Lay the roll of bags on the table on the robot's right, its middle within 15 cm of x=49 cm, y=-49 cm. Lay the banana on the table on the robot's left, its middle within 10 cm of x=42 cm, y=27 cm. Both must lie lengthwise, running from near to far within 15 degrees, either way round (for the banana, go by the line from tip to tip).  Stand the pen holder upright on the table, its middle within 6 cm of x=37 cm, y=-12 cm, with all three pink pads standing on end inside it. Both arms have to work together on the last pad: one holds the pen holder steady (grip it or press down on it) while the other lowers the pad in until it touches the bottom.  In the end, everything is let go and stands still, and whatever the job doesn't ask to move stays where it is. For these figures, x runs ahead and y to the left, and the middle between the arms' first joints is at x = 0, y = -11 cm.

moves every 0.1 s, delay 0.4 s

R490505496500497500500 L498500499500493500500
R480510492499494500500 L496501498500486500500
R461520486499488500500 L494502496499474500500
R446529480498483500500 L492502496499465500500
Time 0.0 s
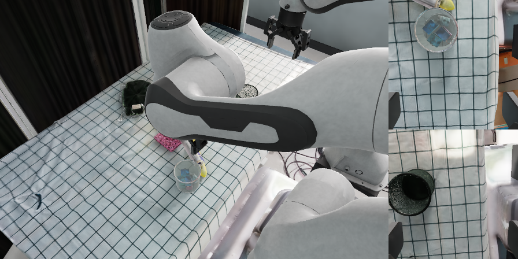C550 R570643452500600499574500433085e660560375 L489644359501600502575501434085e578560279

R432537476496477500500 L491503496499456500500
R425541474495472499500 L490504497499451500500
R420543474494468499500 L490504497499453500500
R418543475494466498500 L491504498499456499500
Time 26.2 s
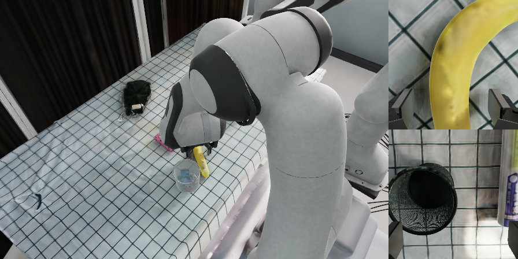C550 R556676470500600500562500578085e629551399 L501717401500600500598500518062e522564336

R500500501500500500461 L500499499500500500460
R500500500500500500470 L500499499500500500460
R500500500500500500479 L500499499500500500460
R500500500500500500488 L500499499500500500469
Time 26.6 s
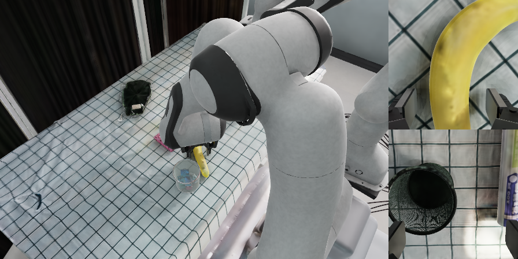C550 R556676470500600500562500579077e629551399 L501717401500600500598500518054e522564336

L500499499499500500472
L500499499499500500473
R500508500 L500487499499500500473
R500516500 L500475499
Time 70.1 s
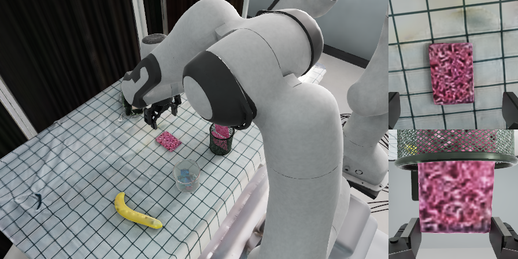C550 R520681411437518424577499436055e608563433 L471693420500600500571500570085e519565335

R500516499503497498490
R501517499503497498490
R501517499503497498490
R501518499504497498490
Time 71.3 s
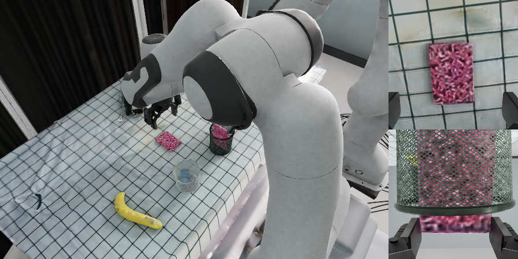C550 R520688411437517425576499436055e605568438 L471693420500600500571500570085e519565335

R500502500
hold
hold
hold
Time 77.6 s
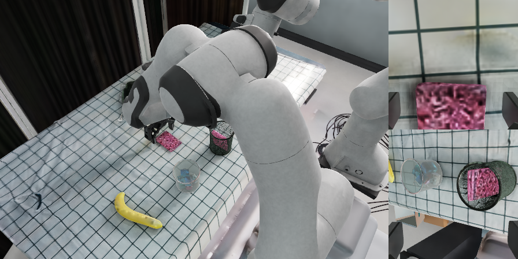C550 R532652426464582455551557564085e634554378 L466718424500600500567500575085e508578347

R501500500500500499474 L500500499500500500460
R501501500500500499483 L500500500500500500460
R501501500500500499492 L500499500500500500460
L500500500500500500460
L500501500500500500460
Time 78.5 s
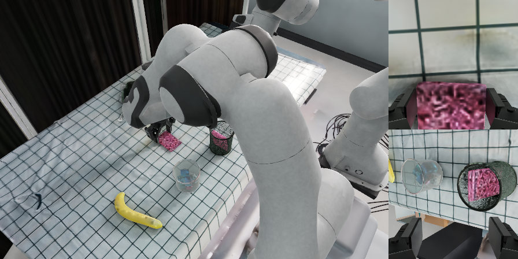C550 R531652426464582455551558564055e634554378 L466718424500600500567500575056e509578346

L515450498502479484490
L524447496503472479490
L531450494503468476490
L538458492503466475490
L543466490503466475490
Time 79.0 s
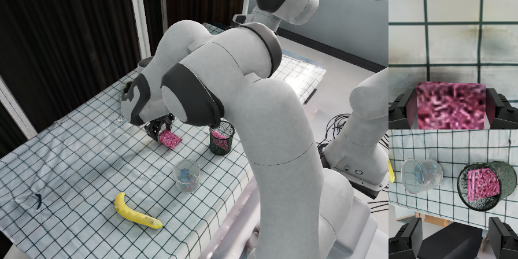C550 R531652426464582455551558564055e634554378 L467712423505600500560497580056e510575344

L545473489503465475490
L546476488503465475490
L546478488503465475490
L545479488503465475490
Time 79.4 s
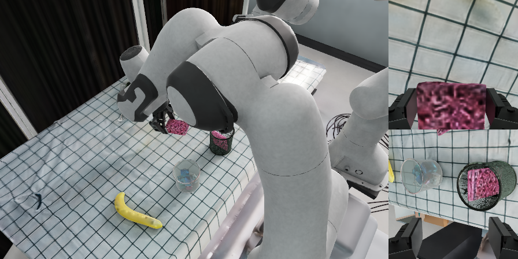C550 R531652426465582455551557564055e634554378 L476697422527596507529485594056e513569337

L546479487502465475490
L546479487502465476490
L548478486502465476490
L549477486502464477490
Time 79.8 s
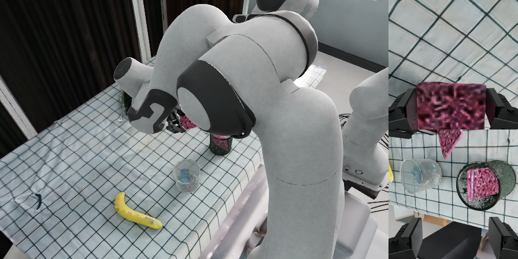C550 R531652426465582455551557564055e634554378 L489691419546586523489480597056e518564330

L548477485502467479490
L545477485502471482490
R499506497 L536479487501478486490
R497513494 L528481489501483490490
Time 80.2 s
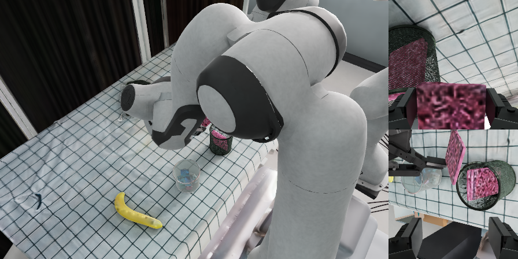C550 R531652426465582455551557564055e634554378 L503687416555571543450486586056e525559325

R493522489 L516484495501489495490
R489530486 L507488500502493498490
R487532484 L502490503502496499490
R487530484 L500492506502497500490
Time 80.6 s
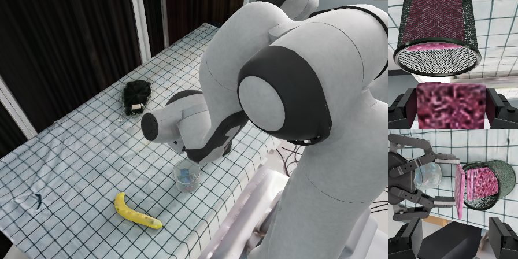C550 R531653425465582455551557564055e634554378 L517682411554560559427498568056e537554320

R489523487500501503500 L500493507
R491518491500501504500 L500493507
R494511494500501504500 L500495506
R496507496500501504500 L500496504
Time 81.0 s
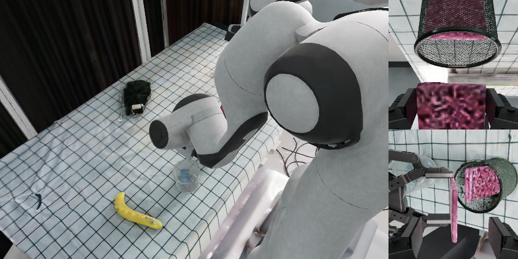C550 R529660422468583455552556565055e631553381 L520681409552559562423501564056e543553318

R498505498501501504500 L500498502
R498504498501501504500
R498504498501501504500
R500503498501500503500
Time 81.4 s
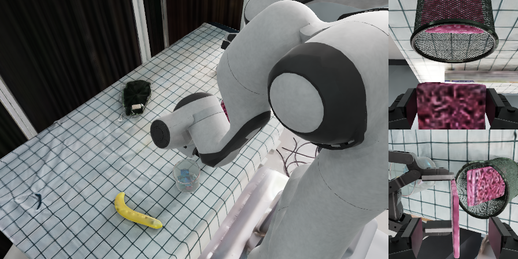C550 R527664420468583454552556564055e629553384 L520679410551558564422500562056e544553318

R501502498
hold
hold
R501498501
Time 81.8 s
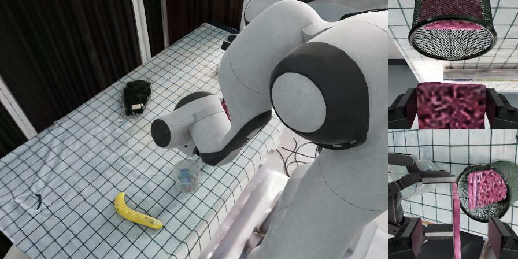C550 R526665419466582455552557564055e629553384 L520679411551558564422500562056e545553317

R500498501
hold
hold
hold
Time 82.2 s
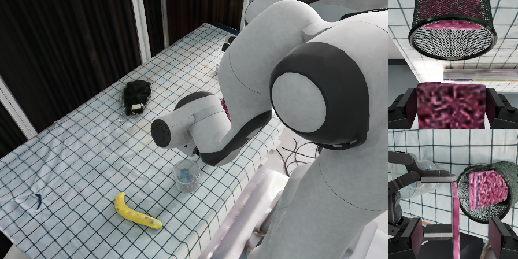C550 R527665419465582455551557564055e629553384 L520679411551558564422500562056e545553317

R500499500500500500460
R501499500500500500460
R501499500500500500460
R501499500500500500460
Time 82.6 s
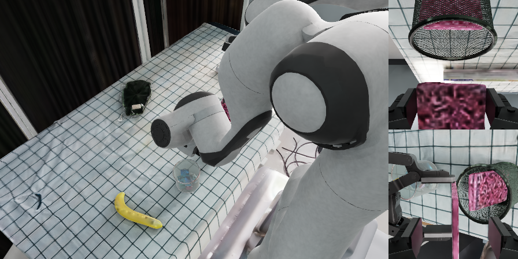C550 R527665419465582455551557564055e629553384 L520679411551558564422500562056e545553317

R501500500500500500467
R501500500500500500476
R501501500499500499486
R500500499499500499494
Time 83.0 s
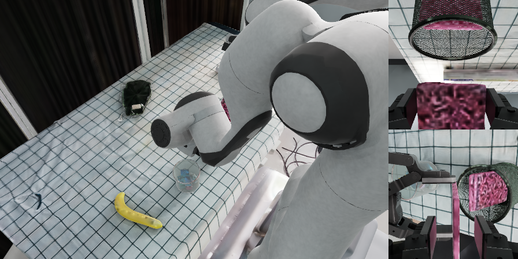C550 R526665419464582455551557565028e630553384 L520679411551558564422500562056e545553317

R500500499499500499495
R500500499499500499495
hold
hold
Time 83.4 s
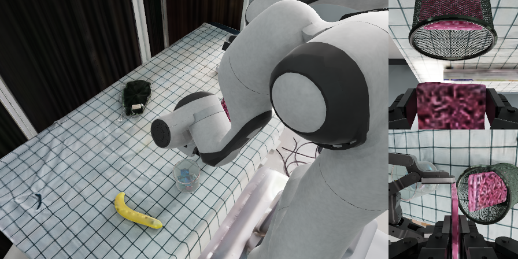C550 R527665419464582455551557564005e630553384 L520679410551557564422500562056e545553317

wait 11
L498500501
L498500501
L498500501
L498500501
L498500501
L498500501
hold
hold
hold
hold
L499501500500500500514
L499501500500500500514
L499501500500500500514
L500500500499500500508
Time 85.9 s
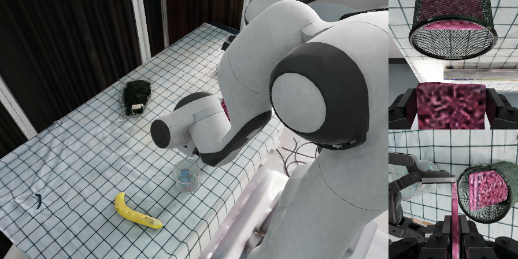C550 R526665419465582455551557564005e629553384 L520679411551557564422500562056e545553317

R500501503
R500501503
R500501503
R500501503
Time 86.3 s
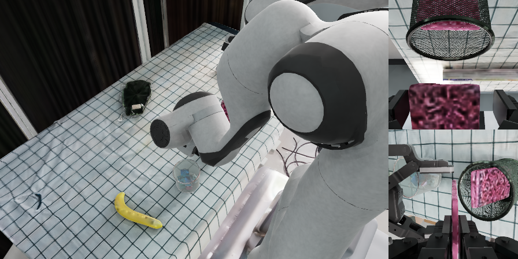C550 R527665418466582454552558563005e629553384 L520679411551557564422499562070e544553318

R500501503
R500501503
R500501503
R500501502
hold
L496495494501500498500
L492491488502500497500
L489502486506500494500
L489514485510500491500
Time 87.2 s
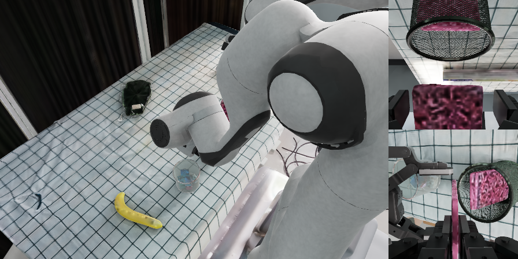C550 R526665419465582454552557564005e629553384 L520679411551558564422499562070e544553318

R500502498504500498495 L494524489512500491500
R498504496507500495495 L499531494512501491500
R496505494512500490495 L501527499511501493500
R495505492516501486495 L500520505510500494500
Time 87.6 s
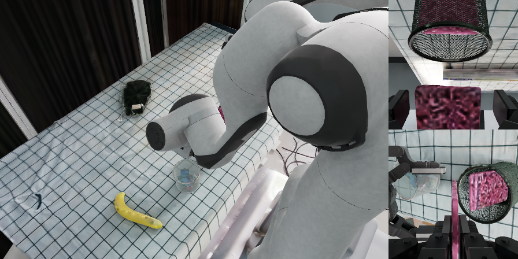C550 R526665419465582455551557564005e629553384 L517679409552556565421500562070e542553318

R492503491520502483495 L498510508508499497500
R490500491522503482495 L497503508507499498500
R490499492522503483495 L497498507506499499500
R491499495520504484495 L497497506506498500500
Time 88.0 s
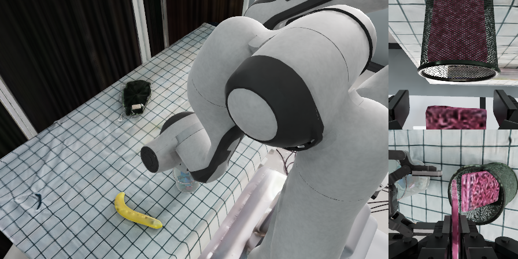C550 R526667419471587461553549570005e629553383 L517687405556548567422502563070e530556320

R493499498516504487495 L497496505506498500500
R493500500513504489495 L498497504506498500500
R494500500509504492495 L499498502504499499500
R495500499506504494495
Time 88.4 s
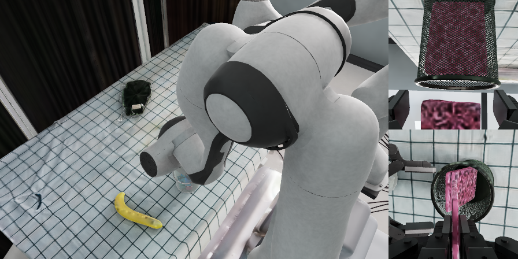C550 R524669415488598482558521579005e627554379 L517689406558546568423503563070e525558322

R496499499502504496495
R497499500500504497495
R498498501499504497495
R498498500499504498495
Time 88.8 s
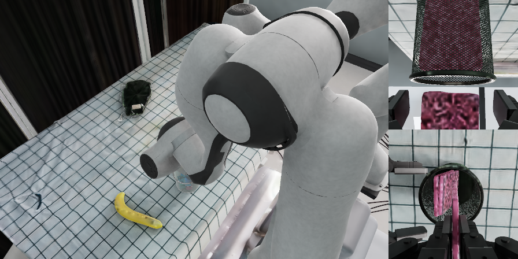C550 R523670414497600498559503581005e625555377 L517689406557543570422501563070e524558322

R499498499499504498495
R499498498499503498495
hold
hold
